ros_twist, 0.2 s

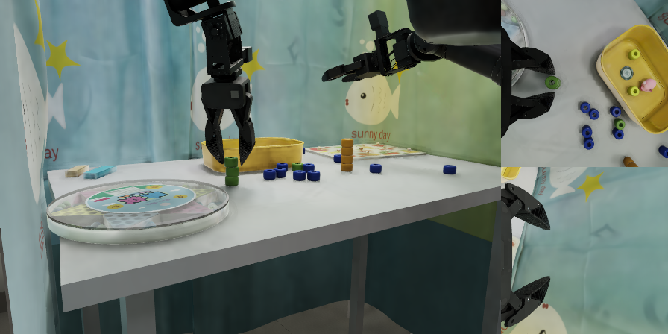R 591 -225 219, 94 15 -29, 16 -99 -1, 92. L 340 254 55, 18 -17 -97, -70 -71 -1, 36. Camera -363 626 194, 84 -50 -19, -51 -86 0

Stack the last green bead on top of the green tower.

right_twist: {linear: {x: 0.000, y: 0.000, z: 0.000}, angular: {x: 0.00, y: 0.00, z: 0.00}}
right_gripper: {position: 0.092}
left_twist: {linear: {x: 0.004, y: 0.001, z: 0.006}, angular: {x: 0.00, y: -0.01, z: 0.01}}
left_gripper: {position: 0.037}
